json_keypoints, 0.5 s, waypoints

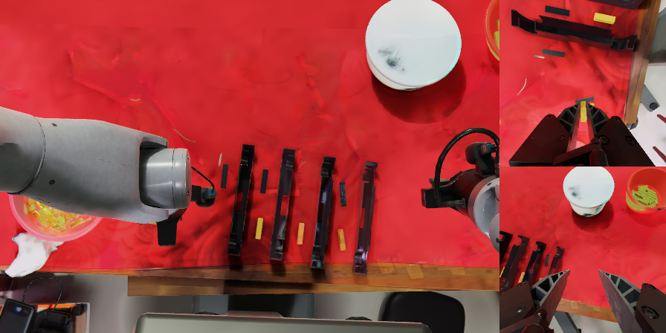R 261 -283 163, 33 5 -94, 15 -99 0, 43. L 219 152 56, -1 2 -100, -100 -7 1, 8. Camera 98 14 1086, 19 1 -98, 4 -100 0
{"right": {"points": [221.1, -288.7, 275.9, 256.3, -251.6, 162.8, 265.9, -314.0, 163.0]}, "left": {"points": [219.6, 149.8, 175.8, 205.0, 151.1, 55.9, 232.6, 152.9, 55.8]}}

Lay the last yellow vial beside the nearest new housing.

{"right": {"points": [221.1, -288.1, 276.0, 255.4, -250.0, 162.8, 264.8, -313.7, 162.5]}, "left": {"points": [219.0, 116.6, 181.8, 205.5, 115.8, 62.0, 226.6, 123.9, 61.7]}}
